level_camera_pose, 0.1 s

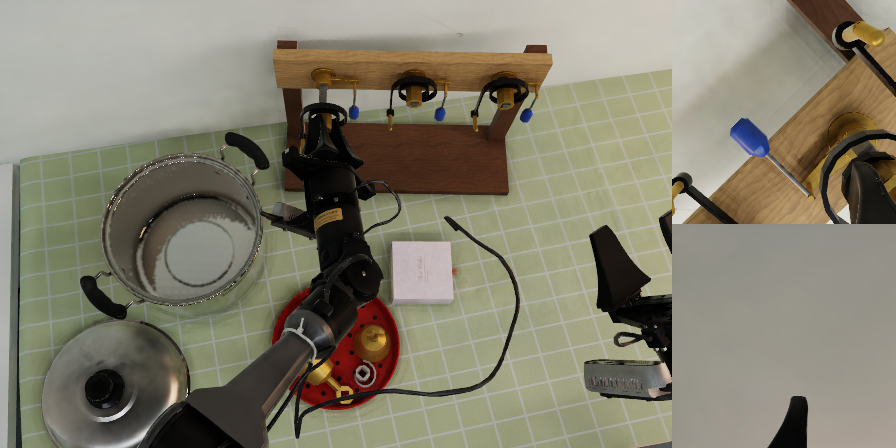R 260 538 183, -48 -30 83, 33 -93 -15, 74. L -16 756 401, -12 15 98, -70 -72 2, 20. Camera 987, 0 94 34, 100 0 0
R565635296452470583533407485074 L496689350488515598430428502020

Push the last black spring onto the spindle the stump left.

L496690351488515598430429502000
